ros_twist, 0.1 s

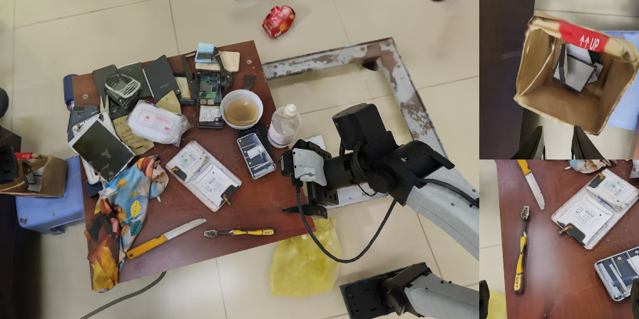R 265 -124 171, 14 72 -68, 98 -21 -2, 98. L 443 444 137, 17 22 -96, 9 -97 -21, 20. Camera 146 12 768, 31 -9 -95, -25 -97 1

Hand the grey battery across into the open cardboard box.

right_twist: {linear: {x: 0.000, y: 0.000, z: 0.000}, angular: {x: 0.00, y: 0.00, z: 0.00}}
right_gripper: {position: 0.098}
left_twist: {linear: {x: -0.040, y: -0.028, z: -0.002}, angular: {x: -0.02, y: 0.09, z: -0.02}}
left_gripper: {position: 0.063}
